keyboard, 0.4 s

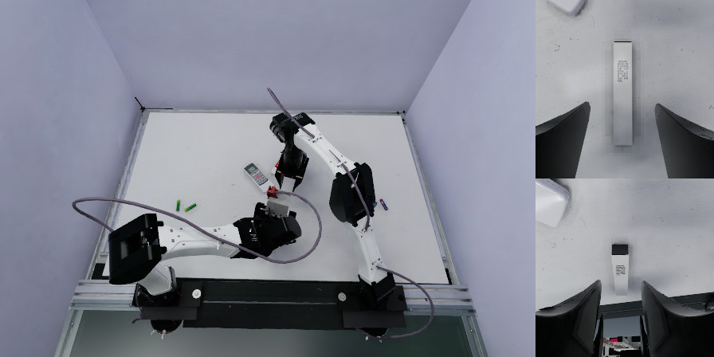R 64 859 480, -2 100 -8, 95 -1 -31, 39. L 21 861 347, 24 62 75, 95 -1 -30, 65. Camera 962, 0 86 51, 100 0 0

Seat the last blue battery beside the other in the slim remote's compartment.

R> a2 w1 i1
